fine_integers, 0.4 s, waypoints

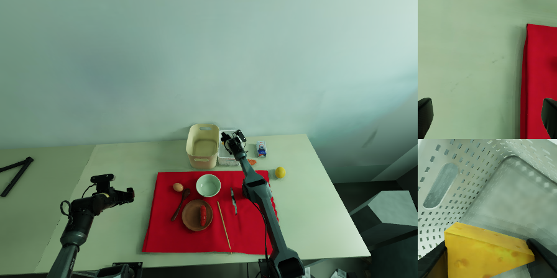R 650 -170 43, 63 3 -78, -67 -48 -56, 65. L 266 327 217, 56 6 -83, 11 -99 0, 100. Camera -76 -53 920, 67 0 -75, -3 -100 -3
65003,-16975,4345,-22990,13441,-7894,6519,26633,32747,21701,-29699,-1582,-9084,9980

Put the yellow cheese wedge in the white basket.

65040,-17014,4349,-22961,13381,-7984,5871,26634,32745,21702,-29716,-1578,-9091,9980
